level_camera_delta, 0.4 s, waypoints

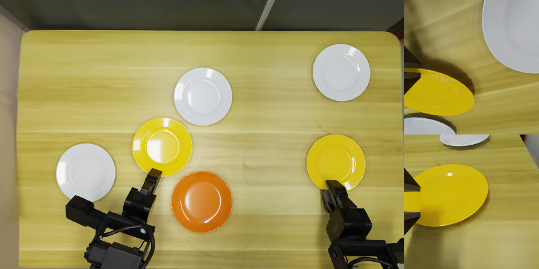R 305 656 -102, 2 76 65, -3 65 -76, 26. L -107 672 -71, 21 76 61, 25 -65 72, 6. Camera 703, 1 100 4, 100 -1 0

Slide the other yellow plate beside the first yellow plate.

R524507485499507499501 L506502494499501500496
